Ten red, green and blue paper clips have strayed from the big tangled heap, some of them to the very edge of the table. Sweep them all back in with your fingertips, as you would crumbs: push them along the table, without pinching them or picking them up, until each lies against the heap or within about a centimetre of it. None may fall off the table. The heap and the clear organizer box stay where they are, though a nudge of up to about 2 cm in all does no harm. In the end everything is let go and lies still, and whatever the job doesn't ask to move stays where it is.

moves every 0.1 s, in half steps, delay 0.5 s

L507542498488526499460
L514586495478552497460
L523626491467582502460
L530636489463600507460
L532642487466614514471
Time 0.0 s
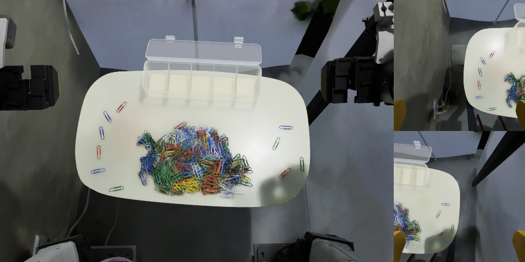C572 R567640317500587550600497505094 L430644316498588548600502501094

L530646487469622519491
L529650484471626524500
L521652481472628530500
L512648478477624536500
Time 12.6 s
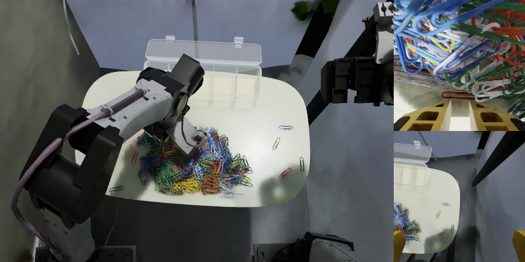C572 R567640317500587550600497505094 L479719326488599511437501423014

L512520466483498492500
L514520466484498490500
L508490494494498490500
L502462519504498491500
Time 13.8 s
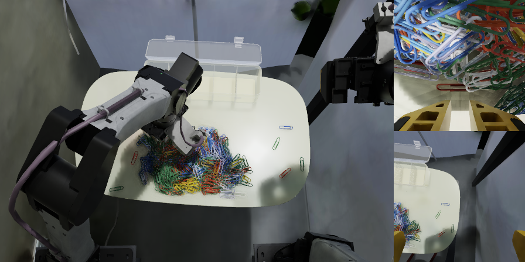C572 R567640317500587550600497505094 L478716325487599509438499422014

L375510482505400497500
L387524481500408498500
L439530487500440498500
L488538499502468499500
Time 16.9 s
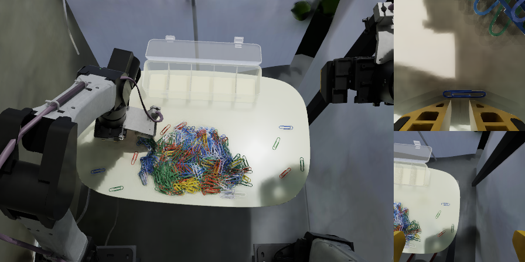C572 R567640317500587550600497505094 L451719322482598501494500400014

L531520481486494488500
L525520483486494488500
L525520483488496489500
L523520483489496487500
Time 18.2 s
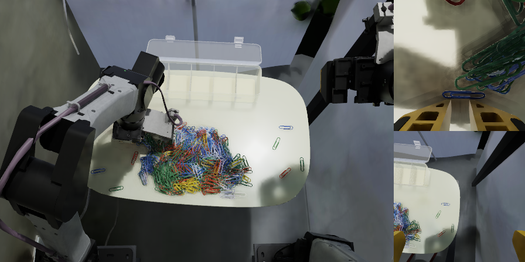C572 R567641317500587550600497505094 L460719322481598501492500400014

L489436495508462492500
L480448470506430491500
L471458450504394491500
L466468436504370493500
L464476427504354493500
L465482424506346493500
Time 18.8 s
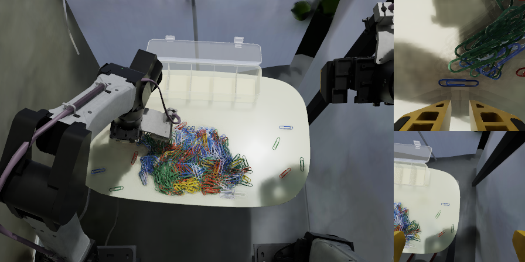C572 R567641317500587550600497505094 L458716320481598500493498400014

L467492426508344494500
L470500431508344494500
L474506438506356493500
L476510445506366493500
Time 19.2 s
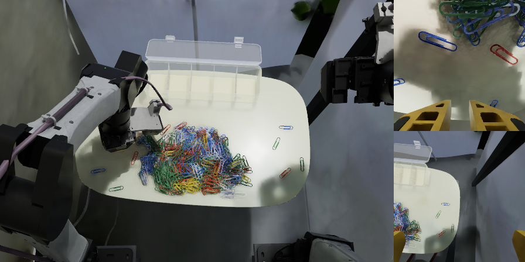C572 R567641317500587550600497505094 L453711311483598491538498408014

L490522473503408495500
L499534496499446496500
L503534505499472496500
L501532496495482497500
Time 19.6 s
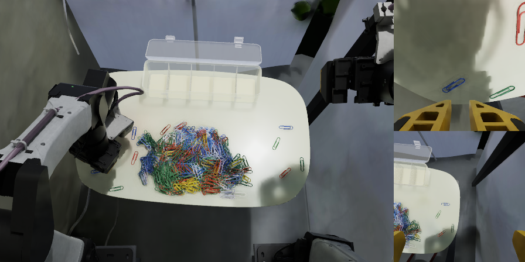C572 R567641317500587550600497505094 L447712297493598483591499458014

L500518492496488499500
L499510494496490499500
L499504496499492498500
L499504496499492498500
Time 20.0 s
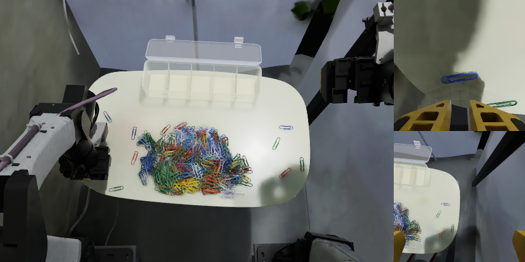C572 R567641317500587550600497505094 L445717293501599484600499498014

L499504496499492498500
L499504496499492498500
L499504496497492497500
L499504496497492497500
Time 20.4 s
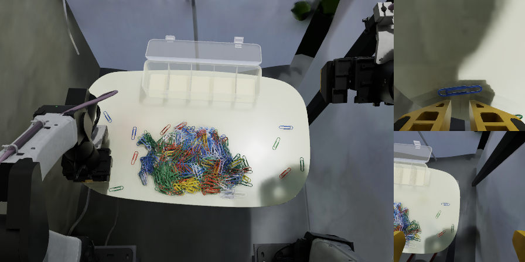C572 R567641317500587550600497505094 L445719292501598482600499501014

L499504496499492498500
L499504496499492498500
L494498515500502498500
L489492534503510497500
L488492549502532499500
L488492559504550501500
L493492562504564501500
L495494563504570501500
L505494563504574499500
L512496561503572497500
L523498559503564497500
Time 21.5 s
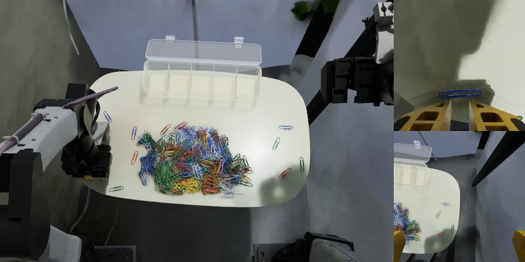C572 R567641317500587550600497505094 L444719295501598480600497493014

L527500556503554495500
L522502538503534495500
L515506522501518494500
L511506515501508494500
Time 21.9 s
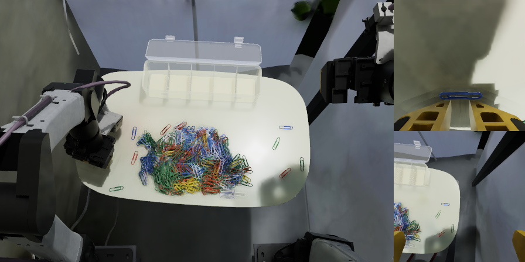C572 R567641317500587550600497505094 L444719303495598480592497461014

L511506515501504494500
L511506515501502494500
L511506515
L511506515
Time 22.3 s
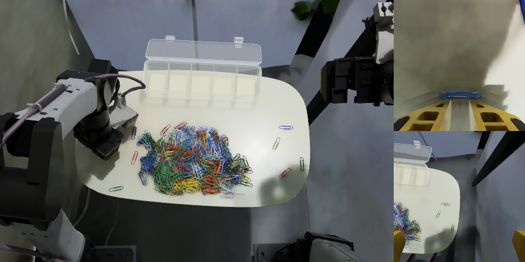C572 R567641317500587550600497505094 L446719308491598482579496439014

L511506515
L511504515
L511506515
L510500527503532497500
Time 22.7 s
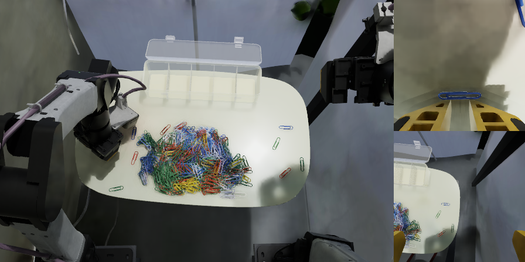C572 R567641317500587550600497505094 L446719308491598482578496437014

L507494539505564497500
L511492538507584496500
L513490532507592496500
L518492527505594495500
L522492520503594495500
L524492512501596494500
L525494508501596494500
L529496501500590492500
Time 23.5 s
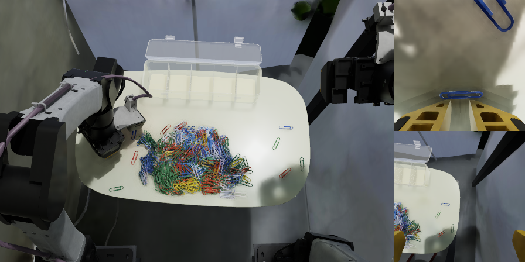C572 R567641317500587550600497505094 L446719311487598486557496418014

L532498494500584492500
L536500488498570491500
L539502483497556489500
L530506479495536488500
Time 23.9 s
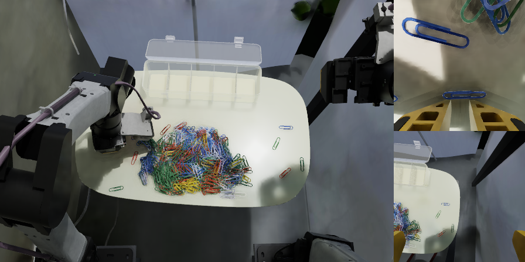C572 R567641317500587550600497505094 L449719315483598495514497401014

L525510475491520487500
L520510478490510489500
L520510478490506489500
L519510480490504489500
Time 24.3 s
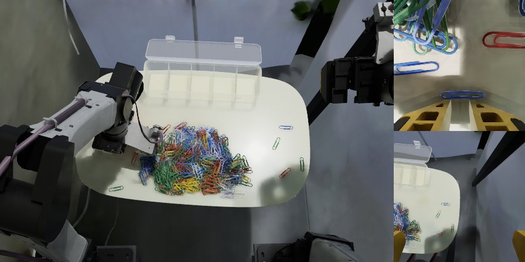C572 R567641317500587550600497505094 L452719316483598503475498403014

L517510480490504489500
L517510480490502489500
L517510480490502489500
L519510480490502489500
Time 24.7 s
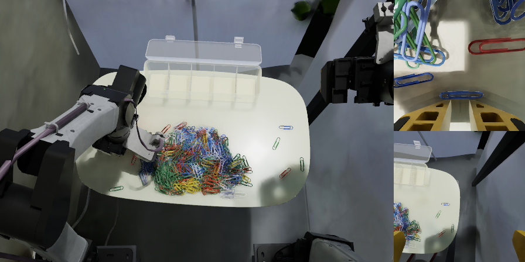C572 R567641317500587550600497505094 L453719316483599504465498406014

L517510480490502489500
L523504483499492487500
L526498488505480487500
L535502482501478488500
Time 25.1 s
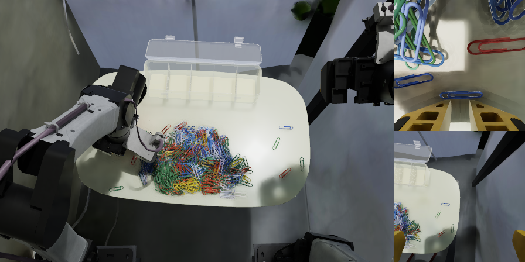C572 R567641317500587550600497505094 L453719316483599505464498407014

L540508481492478490500
L545508478490486489500
L546508480490492489500
L540512479488494489500
L530516477486494488500
L524516479486494488500
L524516479486496488500
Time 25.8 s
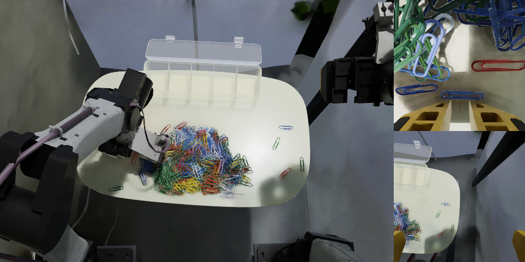C572 R567641317500587550600497505094 L456719315484599506470501405014

L522516479486496488500
L522516479486498488500
L522516479486498488500
L524516479486498488500
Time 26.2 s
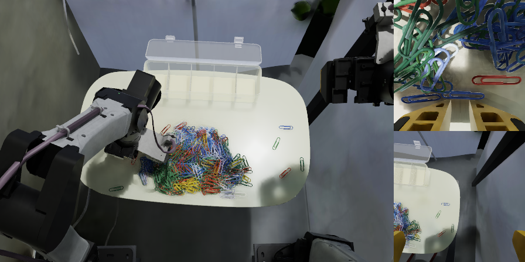C572 R567641317500587550600497505094 L459719314483598505472500404014

L524516479486498488500
L522516479486498488500
L508490500498498491500
L492464523509498496500
L497450520508496494500
L502436517507494489500
L500446525507466487500
L495464528503438486500
L491476529504410484500
L489482528504392484500
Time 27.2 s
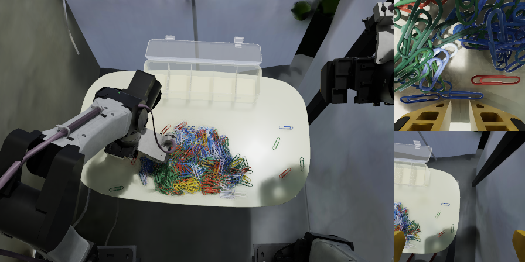C572 R567641317500587550600497505094 L458719313483598504472499404014

L487482528506378483500
L487480530508368483500
L485482535511360482500
L485482537513354482500
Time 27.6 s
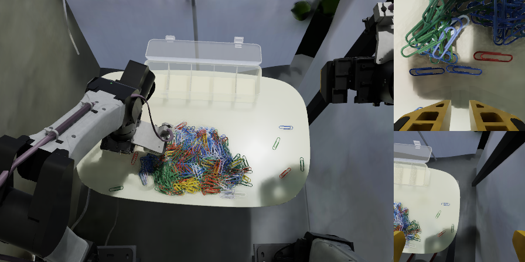C572 R567641317500587550600497505094 L457713314484599501487499401014

L483478537516348483500
L483472535518344484500
L475476533521340491500
L469476534524338496500
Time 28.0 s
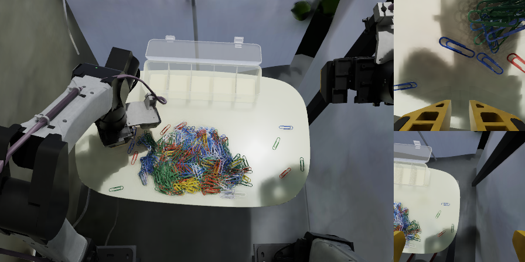C572 R567641317500587550600497505094 L453712317490599496542501409014

L467480535523338499500
L465486535520338501500
L465486533519338505500
L461486532518340509500
